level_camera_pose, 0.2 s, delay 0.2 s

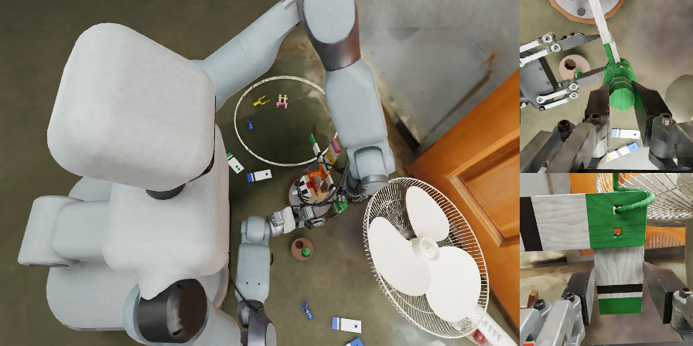R 265 1019 281, 96 8 27, 28 -1 -96, 41. L 274 925 274, 4 100 -3, 100 -4 -2, 18. Camera 1290, 0 93 38, 100 0 0
R566755320596508527528499404041 L569731319504600497600496498018

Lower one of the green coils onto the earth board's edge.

R566754321596508528528500404000 L569731319504600498582495442000
